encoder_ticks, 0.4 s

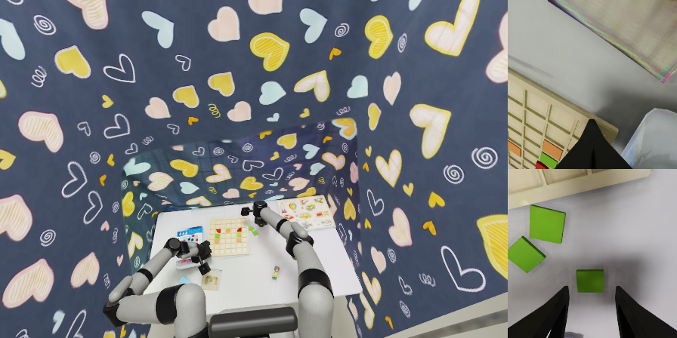R joints -53 3 -59 -46 -13 44 -62, 552 -81 27, 0 -1 -100, 97 -24 0, 39. L joints -28 62 -46 -100 -58 -41 -32, 398 198 18, 15 -36 -92, -28 88 -39, 0. Camera -87 -1 1164, 67 -4 -74, -8 -100 -1
1443,2082,1371,1521,1902,2544,1341,39,1726,2753,1522,910,1388,1578,1682,0

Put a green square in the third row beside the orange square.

1462,2071,1381,1542,1884,2525,1351,40,1728,2754,1519,910,1388,1579,1678,0
